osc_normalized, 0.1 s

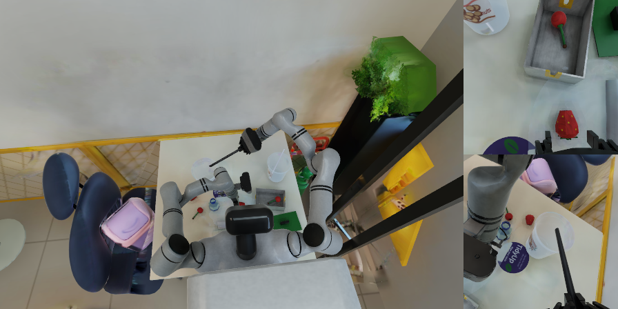R 474 -37 300, 17 49 -86, 84 39 39, 10. L 299 -1 63, 1 -19 -98, -100 -3 -1, 57. Camera -148 41 1277, 52 -3 -85, -9 -100 -2

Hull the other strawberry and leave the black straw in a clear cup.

[0.000, 0.000, 0.000, 0.000, 0.000, 0.000, 1.00, -0.006, -0.004, -0.048, 0.000, 0.000, 0.000, -0.81]
